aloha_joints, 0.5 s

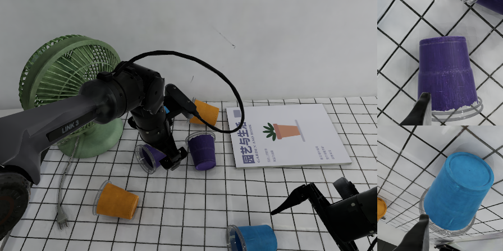R joints 3 85 -31 54 52 24, 190 -137 85, -3 64 -77, -84 -43 -33, 98. L joints -29 111 -86 4 56 24, 385 112 100, 21 -5 -98, -78 -60 -14, 96. Camera 13 37 584, 67 2 -74, 0 -100 -3
[-0.512, 1.945, -1.504, 0.063, 0.984, 0.417, 0.98, 0.061, 1.476, -0.536, 0.935, 0.916, 0.418, 1.00]

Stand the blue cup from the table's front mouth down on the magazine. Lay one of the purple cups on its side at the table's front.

[-0.482, 1.961, -1.530, 0.082, 0.979, 0.402, 0.99, 0.017, 1.622, -0.585, 1.034, 1.047, 0.492, 1.00]
